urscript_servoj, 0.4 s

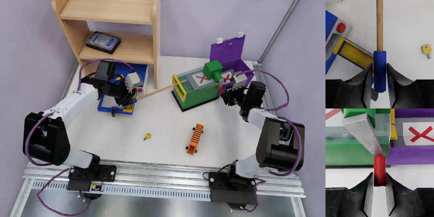R joints -9 86 38 19 -32 -16, 397 -284 120, 82 40 -40, 44 -90 0, 19. L joints -13 80 59 -35 30 39, 308 165 150, 36 -60 -72, -87 -48 -3, 21. Camera -180 0 888, 52 2 -85, 6 -100 2
servoj([-0.1521, 1.5041, 0.6674, 0.3278, -0.5535, -0.2856]) # right
rq_move(200) # right
servoj([-0.2309, 1.4019, 1.0310, -0.6141, 0.5253, 0.6889]) # left
rq_move(195) # left

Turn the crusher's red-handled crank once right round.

servoj([-0.1517, 1.5181, 0.6913, 0.3281, -0.5538, -0.2842]) # right
rq_move(255) # right
servoj([-0.2201, 1.3839, 1.0104, -0.6207, 0.5477, 0.7108]) # left
rq_move(255) # left
